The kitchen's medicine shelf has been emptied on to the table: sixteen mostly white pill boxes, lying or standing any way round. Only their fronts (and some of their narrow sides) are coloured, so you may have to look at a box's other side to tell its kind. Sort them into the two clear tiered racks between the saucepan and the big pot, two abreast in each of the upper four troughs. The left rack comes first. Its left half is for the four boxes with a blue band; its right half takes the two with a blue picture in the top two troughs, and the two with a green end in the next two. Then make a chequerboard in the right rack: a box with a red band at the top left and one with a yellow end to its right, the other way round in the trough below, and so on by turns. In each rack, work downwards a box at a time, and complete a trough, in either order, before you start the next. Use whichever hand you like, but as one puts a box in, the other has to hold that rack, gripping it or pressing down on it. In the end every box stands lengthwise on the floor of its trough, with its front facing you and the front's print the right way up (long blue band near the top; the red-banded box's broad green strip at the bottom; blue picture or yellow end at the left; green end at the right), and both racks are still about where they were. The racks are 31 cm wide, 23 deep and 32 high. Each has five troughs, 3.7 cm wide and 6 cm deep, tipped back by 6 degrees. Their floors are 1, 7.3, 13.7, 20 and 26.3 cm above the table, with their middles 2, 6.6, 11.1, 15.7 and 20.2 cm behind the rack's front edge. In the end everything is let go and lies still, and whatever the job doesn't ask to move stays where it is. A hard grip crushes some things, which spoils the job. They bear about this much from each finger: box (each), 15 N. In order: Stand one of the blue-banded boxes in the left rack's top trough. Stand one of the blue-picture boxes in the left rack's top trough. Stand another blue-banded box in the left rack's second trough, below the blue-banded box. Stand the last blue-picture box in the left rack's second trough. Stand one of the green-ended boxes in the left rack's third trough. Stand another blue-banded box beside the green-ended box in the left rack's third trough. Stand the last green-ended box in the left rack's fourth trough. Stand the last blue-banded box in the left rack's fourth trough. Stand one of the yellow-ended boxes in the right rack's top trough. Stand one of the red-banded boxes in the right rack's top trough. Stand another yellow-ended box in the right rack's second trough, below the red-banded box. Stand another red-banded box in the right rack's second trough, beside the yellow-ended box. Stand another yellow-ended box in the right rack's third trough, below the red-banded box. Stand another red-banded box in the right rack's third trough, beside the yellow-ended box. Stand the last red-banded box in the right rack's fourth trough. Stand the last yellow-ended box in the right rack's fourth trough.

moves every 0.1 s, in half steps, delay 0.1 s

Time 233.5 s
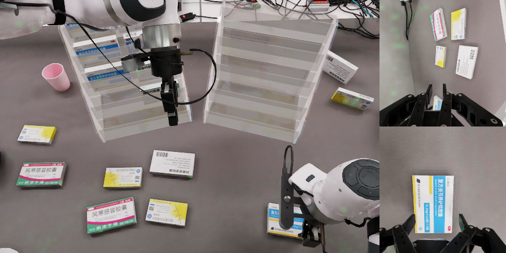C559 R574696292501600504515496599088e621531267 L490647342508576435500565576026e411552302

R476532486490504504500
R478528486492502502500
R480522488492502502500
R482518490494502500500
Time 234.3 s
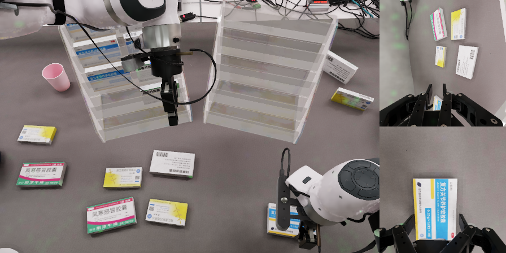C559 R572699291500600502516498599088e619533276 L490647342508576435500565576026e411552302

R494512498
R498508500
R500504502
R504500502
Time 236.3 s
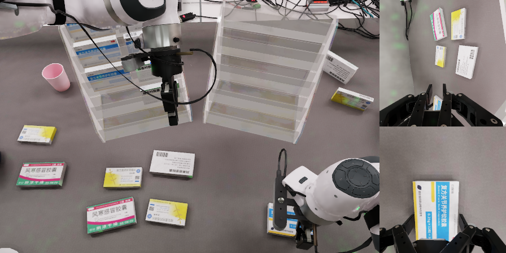C559 R571700291500600501516499599088e618534278 L490647342509576436500565576026e411552302

hold
hold
R498500500498502502487 L500500500500500500524
R498500500498502502487 L500500500500500500524
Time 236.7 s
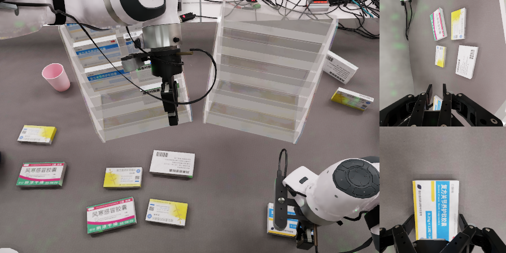C559 R572700291500600501517499599088e618534278 L490647342509576436500565576027e411552302

R498500498498500502487 L500500500500500500523
R498500496 L500500500500500500509
R496500496
R496500496
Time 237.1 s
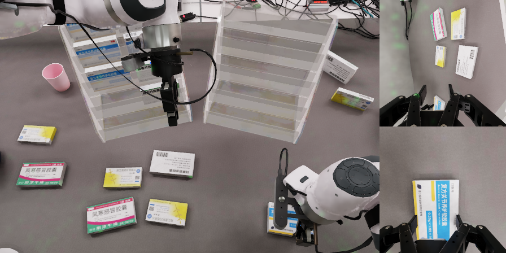C559 R572700291500600501517499598076e618534279 L490647342509576436500565576050e411552302

R496500496
hold
hold
hold
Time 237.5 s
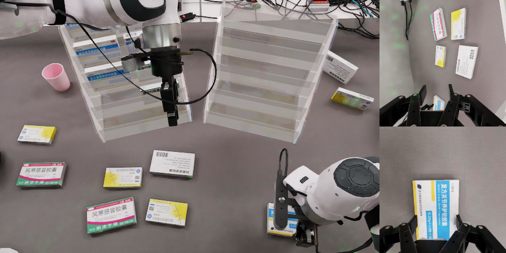C559 R572700290499600500517500599076e618534278 L490647342509576436500565576050e411552302

hold
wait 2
R490482506506500500500
R478462512510498498500
R462442524520496498500
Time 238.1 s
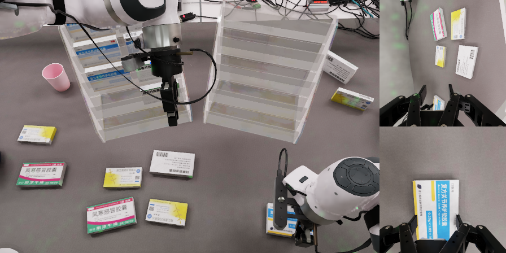C559 R570699290499600500517501598076e619533277 L490647342509576436500565576050e411552302

R456430536532494496500
R462432542536494494500
R452436550540496494500
R440440554544496494500
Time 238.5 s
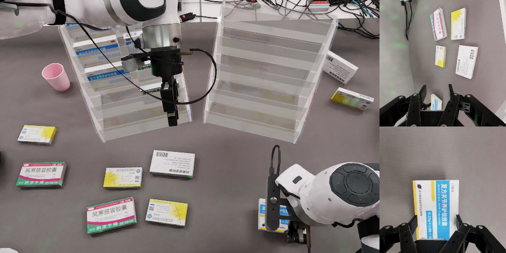C559 R563691294498599513513488598076e621531264 L490647342509576436500565576050e411552302

R426446558546496494500
R416448560546496496500
R408450562546496498500
R400452562544494498500
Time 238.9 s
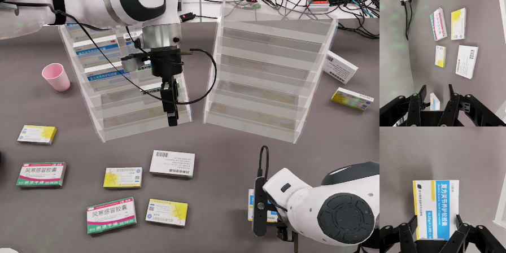C559 R555683300501593536509464593076e621530259 L490647342509576436500565576050e411552302

R396458558542496498500
R390464554540496500500
R386470550540496500500
R384476548540496500500
